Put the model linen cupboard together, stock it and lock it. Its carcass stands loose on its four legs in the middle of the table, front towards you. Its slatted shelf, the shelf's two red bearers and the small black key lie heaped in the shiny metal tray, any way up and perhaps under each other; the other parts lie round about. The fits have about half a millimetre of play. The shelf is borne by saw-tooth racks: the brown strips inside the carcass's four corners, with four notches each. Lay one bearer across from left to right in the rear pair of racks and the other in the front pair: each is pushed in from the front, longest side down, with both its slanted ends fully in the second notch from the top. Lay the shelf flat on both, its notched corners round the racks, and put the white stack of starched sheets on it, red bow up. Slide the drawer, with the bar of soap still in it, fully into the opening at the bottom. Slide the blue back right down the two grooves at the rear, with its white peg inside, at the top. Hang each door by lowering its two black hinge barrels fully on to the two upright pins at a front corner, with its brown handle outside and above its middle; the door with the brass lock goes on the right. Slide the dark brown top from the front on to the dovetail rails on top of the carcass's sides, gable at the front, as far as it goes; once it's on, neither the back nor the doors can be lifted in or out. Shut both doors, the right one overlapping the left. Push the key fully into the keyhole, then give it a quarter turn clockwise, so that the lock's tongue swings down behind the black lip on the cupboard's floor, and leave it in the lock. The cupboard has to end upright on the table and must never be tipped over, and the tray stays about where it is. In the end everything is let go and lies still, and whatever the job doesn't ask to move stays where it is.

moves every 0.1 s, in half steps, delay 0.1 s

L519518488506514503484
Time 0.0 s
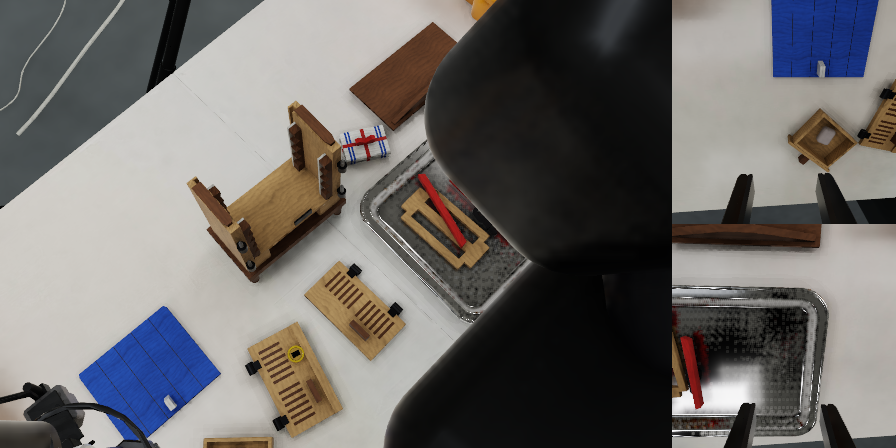C571 R571687368504600509571491570042e623637329 L442680242488598517573497569043e473631178

L536536477511530506484
L565562455517546506490e584464414
L580576445520560509500e608450407
L591584430517562509500
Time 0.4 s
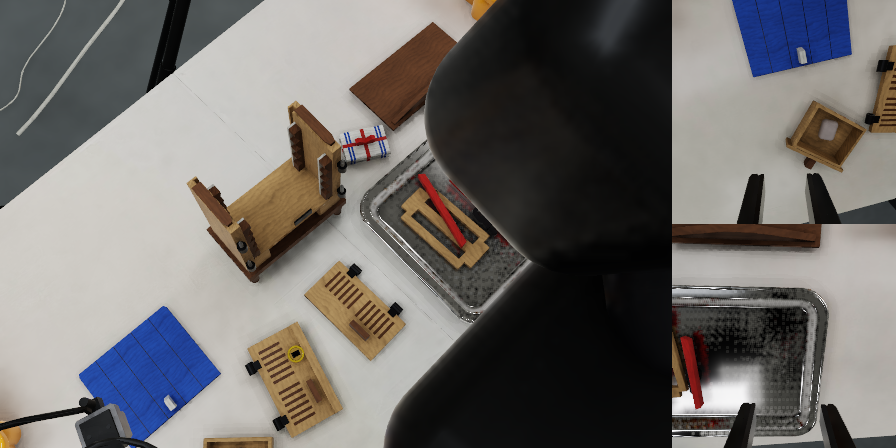C571 R571687368504600509571491570042e623637329 L451688237489594532589495545028e483628170

L592582437521560508500
L570564446515544505500
L552546459510528502500
L524522482504512502500
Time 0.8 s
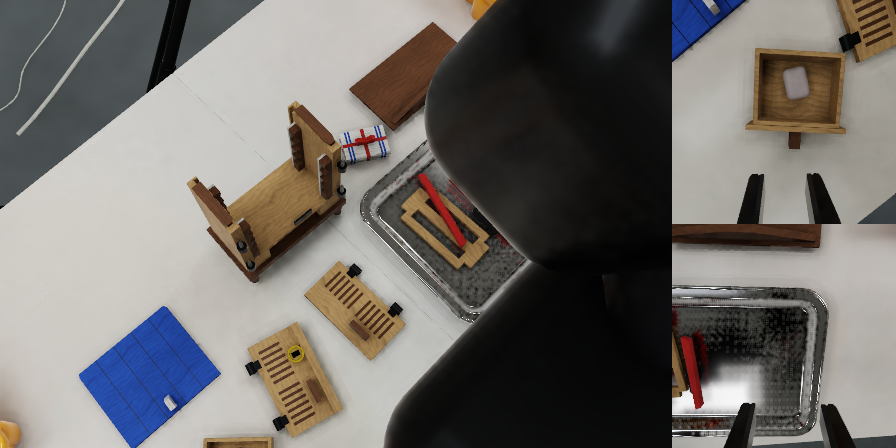C571 R571687368504600509571491570042e623637329 L466703226499588547600499504028e500619158

L511510492
hold
hold
hold
